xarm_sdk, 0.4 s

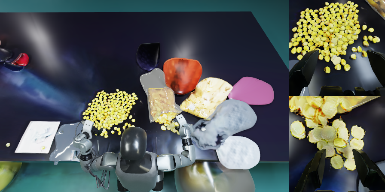R 288 -270 54, 42 19 -89, 41 -91 0, 44. L 222 288 171, 76 -28 -59, -34 -94 1, 82. Camera -124 -47 1127, 53 3 -85, 5 -100 -1
right.set_servo_cartesian([287.5, -270.4, 53.7, -179.8, -27.4, 24.1])
right.set_gripper_position(462)
left.set_servo_cartesian([222.0, 287.7, 171.5, 178.6, -53.9, -18.9])
left.set_gripper_position(850)

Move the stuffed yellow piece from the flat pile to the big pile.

right.set_servo_cartesian([290.0, -269.4, 49.4, -183.7, -24.0, 38.6])
right.set_gripper_position(399)
left.set_servo_cartesian([222.0, 287.8, 171.5, 178.7, -53.9, -18.9])
